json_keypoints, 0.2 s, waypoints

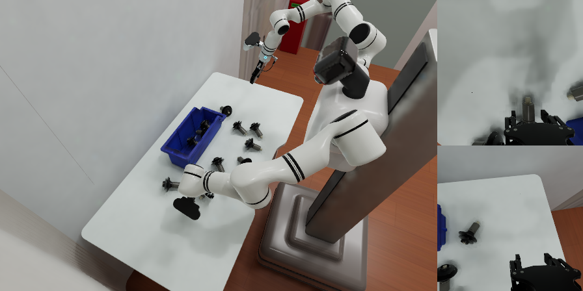R 386 -367 162, 24 -11 -97, -19 -98 6, 52. L 379 268 38, 10 -34 -93, 98 -12 15, 53. Camera 127 691 971, 25 -56 -79, -92 -40 0
{"right": {"points": [357.4, -353.9, 278.0, 392.8, -331.7, 160.0, 379.2, -402.0, 164.5]}, "left": {"points": [367.8, 309.1, 149.6, 415.2, 263.4, 42.9, 343.6, 272.4, 32.2]}}

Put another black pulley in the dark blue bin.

{"right": {"points": [357.4, -354.0, 278.1, 392.9, -331.5, 160.1, 379.3, -402.0, 164.5]}, "left": {"points": [368.6, 300.7, 141.2, 415.3, 254.9, 34.4, 345.0, 264.0, 23.8]}}
